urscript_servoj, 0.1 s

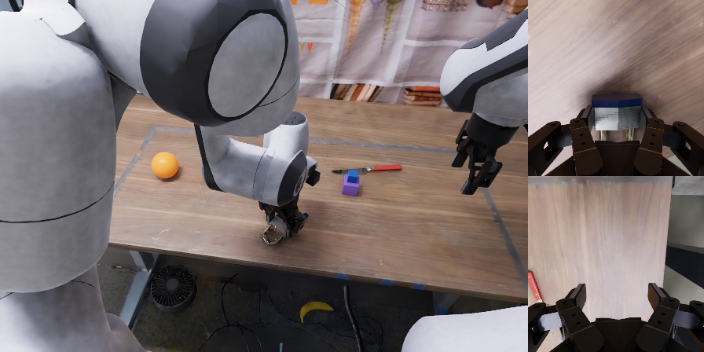R joints -1 -11 -11 -145 -3 134 36, 430 -339 212, 0 0 -100, -100 0 0, 72. L joints -54 21 21 -144 -23 162 -24, 397 29 19, 0 1 -100, -54 -84 -1, 51. Camera -117 -2 703, 70 10 -70, 14 -99 0
servoj([-0.0212, -0.2007, -0.1848, -2.5394, -0.0554, 2.3395, 0.6256]) # right
rq_move(38) # right
servoj([-0.9403, 0.3620, 0.3585, -2.5138, -0.4041, 2.8266, -0.4263]) # left
rq_move(101) # left

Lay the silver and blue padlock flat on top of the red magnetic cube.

rq_move(39) # right
servoj([-0.9594, 0.3363, 0.3815, -2.5236, -0.3800, 2.8110, -0.4454]) # left
rq_move(221) # left
